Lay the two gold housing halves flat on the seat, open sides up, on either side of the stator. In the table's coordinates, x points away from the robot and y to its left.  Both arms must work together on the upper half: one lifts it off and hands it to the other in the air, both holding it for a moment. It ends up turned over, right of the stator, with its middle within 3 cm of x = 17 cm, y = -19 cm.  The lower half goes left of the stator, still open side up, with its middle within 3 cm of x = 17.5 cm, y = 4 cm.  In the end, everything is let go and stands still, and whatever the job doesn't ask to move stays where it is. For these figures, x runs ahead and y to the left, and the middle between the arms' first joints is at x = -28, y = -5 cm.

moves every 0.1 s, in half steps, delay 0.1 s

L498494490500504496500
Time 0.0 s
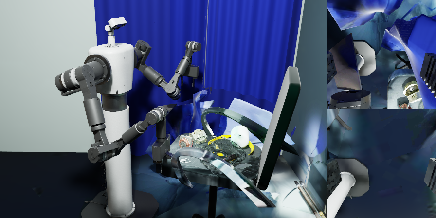C520 R497700585502600500464501407080e432683600 L546655797500600501592501461080e514651757

R500498494 L492492484502506493500
R500498494 L488478462507514485500
R499500496 L485466444509522478500e471518485
R499500496 L480452420511528468500e464520484
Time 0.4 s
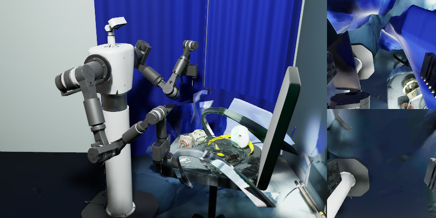C520 R497700585502600500464501407080e432683600 L544649789512599504587492451080e509651753

R500500496 L483442415515530460500
R501500497 L490444401516536458500
L499450396516538458500e473526497
L517464404520528497500e515492501
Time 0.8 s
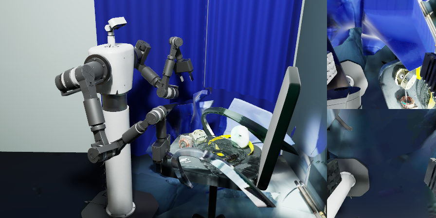C520 R497700585502600500464501407080e432683600 L543638771540591508571475434080e503651749

L531476411525518533500
L552482412525512550500
L565488411526512552500
L570492414527512554500
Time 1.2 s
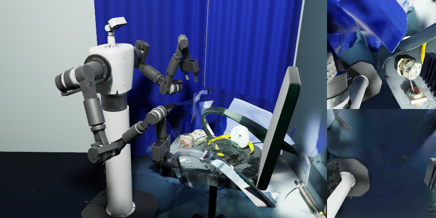C520 R497700585502600500464501407080e432683600 L553633749517596522562507422080e509639746

L570492414527510554500
L562492425522510547500
L551490438517510540500
L534492459512506527500
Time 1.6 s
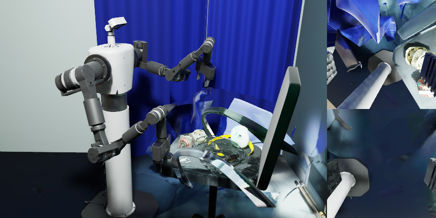C520 R497700585502600500464501407080e432683600 L566632732487592538550539423080e518617744

L520492480507504519500
L508498493502502510500
hold
L500506500
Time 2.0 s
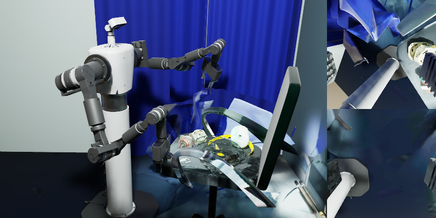C520 R497700585502600500464501407080e432683600 L569630729482589541546545423080e522603745

L500508500
L499506503
L499504503
hold
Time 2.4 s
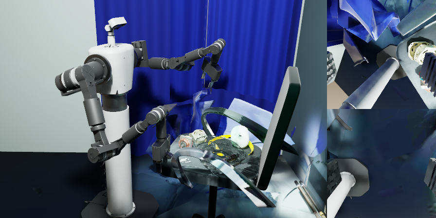C520 R497700585502600500464501407080e432683600 L569630729482589541546544423080e522603745

hold
L502504499501502502500e500496500
L507510497501510504500e500492500
L518518496502520506500e503490501
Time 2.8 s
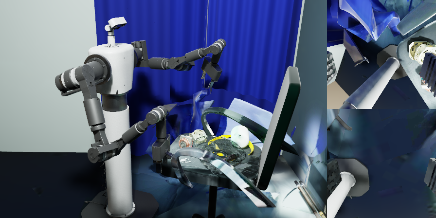C520 R497700585502600500464501407080e432683600 L569632729481589542542546422080e522602745

L525528493501528508500e503486501
L529536493502538510500e501480502
L530546489502548512500e500478500
L527554481502556516500e501474502
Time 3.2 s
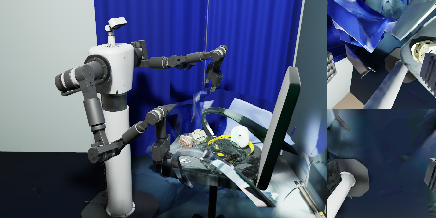C520 R497700585502600500464501407080e432683600 L576640728488587547516549414080e522599746

L523560476503564520500e504468505
L521562475503570520500e502466506
L512564470504576522500e502466506
L499572458502584527500e500464506
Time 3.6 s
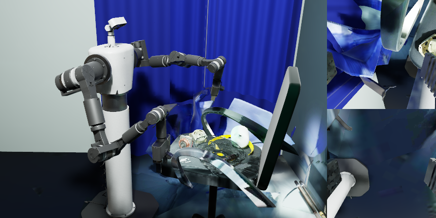C520 R497700585502600500464501407080e432683600 L580654721501586551463548421080e523592746

L494566455505588524500e501460508
L478564448504588526500e500464506
L464564443504590526500e498464507
L452558441503588525500e499462509
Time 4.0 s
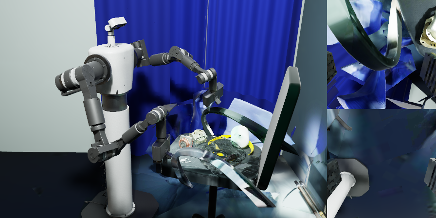C520 R497700585502600500464501407080e432683600 L577669711519586547414538465080e523585748

L439552442501586525500e499464509
L434546444500582522500e499468509
L432538451501572519500e499472509
L433530459502564516500e498480505
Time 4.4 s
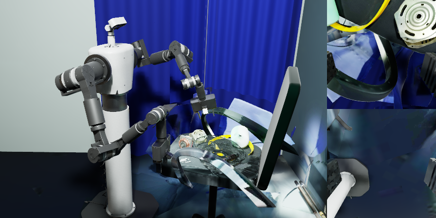C520 R497700585502600500464501407080e432683600 L566678700528590535404524516080e523579749

L440524467500552513500e498482505
L453516477499538509500e500486504
L474508488500520504500e499492503
L490502497501508502500e500498500
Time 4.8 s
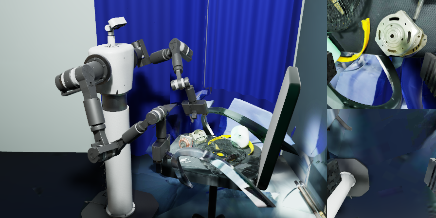C520 R497700585502600500464501407080e432683600 L555683694530592525414516548080e522576750

hold
hold
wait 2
L497506503498502494500
L495512508496504489500
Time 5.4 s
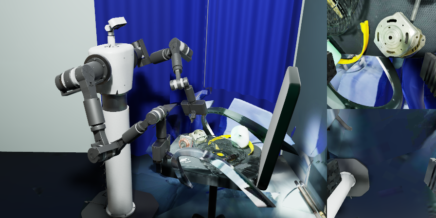C520 R497700585502600500464501407080e432683600 L554684693532592523415517549080e522574751

L487524522493512477489e504476511
L480532531489516466489e498474507
L468542540490520461484
L469546542490524457488
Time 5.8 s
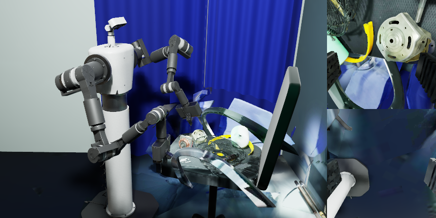C520 R497700585502600500464501407080e432683600 L551690698554584511426541554065e521572750

L471544541492524456485e478528470
L472542538491522460489e517572487
L474540527493514477492
L480530520498508488495
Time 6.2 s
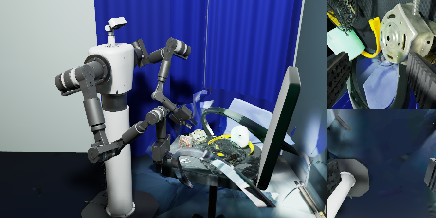C520 R497700585502600500464501407080e432683600 L545698705575566496448562559050e518576746

L490512508500504494500e517534504
L495506504e519522510
L500506504
hold
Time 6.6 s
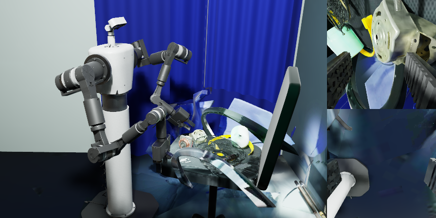C520 R497700585502600500464501407080e432683600 L546698706578563495452564560048e520581746

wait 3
L505506507496504495500
L506512515492508490500
L511522530489514483500e538558522
L514530537486518480500e551584532
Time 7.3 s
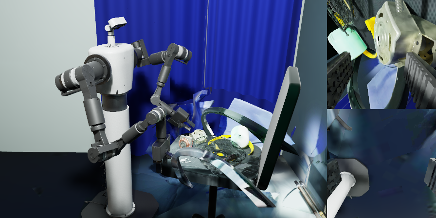C520 R497700585502600500464501407080e432683600 L547698706582555485463572558048e522585747

L515542539489516487500
L521538526492514490500
L528530506495512498500e546548549
L533526496500510504500e559540565
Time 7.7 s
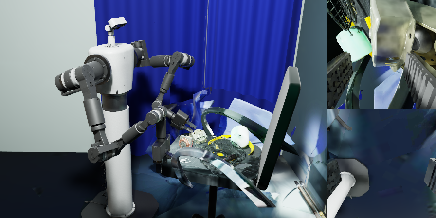C520 R497700585502600500464501407080e432683600 L551705711584547473474578556048e528596751

L534522500498504507500
L528516496500504504500
L516508496499502503460e523520532
L507502502500500500460e519520527
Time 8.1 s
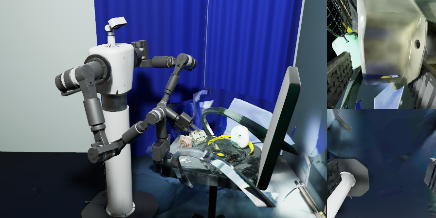C520 R497700585502600500464501407080e432683600 L557709709581550468475578558032e536600760

L501504504500498500468
L500500500500500500470
L498500501500500500470
L501500502500500500470
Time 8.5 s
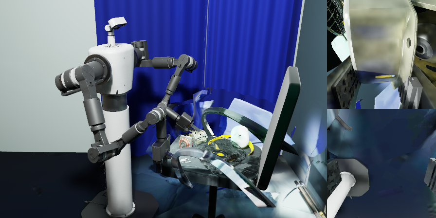C520 R497700585502600500464501407080e432683600 L557709710581550469474578557031e538602763

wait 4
L503488497
L506476493
L512454487e520484531
L517438483e526476541
L516442481505504496490
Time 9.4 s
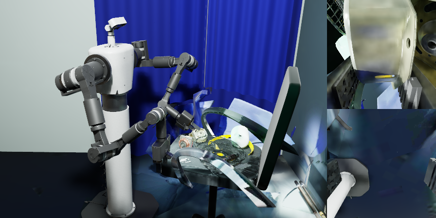C520 R497700585502600500464501407080e432683600 L558704708580551469474577558031e540599765

Re494498485 L510446477512510491490
Re492496484 L503452467530526482490e488456485
R497500497 L495456459546540474490e481456477
R498486501 L492458456551544470490
